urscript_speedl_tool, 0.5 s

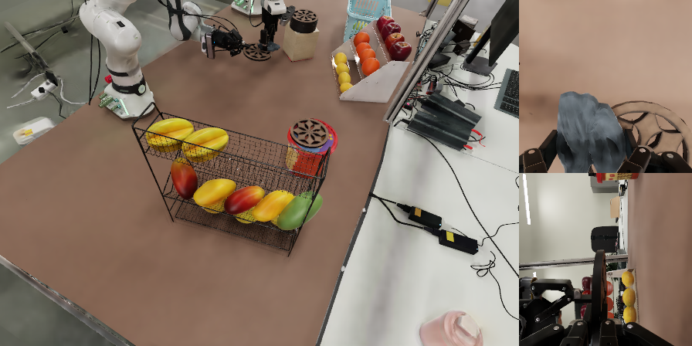R -11 730 1237, 91 0 -41, 0 100 0, 10. L 87 722 1249, 2 100 -1, -40 0 -91, 75. Camera 871, 5 81 58, 100 -6 0

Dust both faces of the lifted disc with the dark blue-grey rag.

speedl(in_tool([0.000, 0.001, 0.000, 0.00, 0.00, 0.00]), a=5) # right
rq_move(255) # right
speedl(in_tool([-0.001, 0.153, 0.000, 0.00, 0.00, 0.00]), a=5) # left
rq_move(151) # left
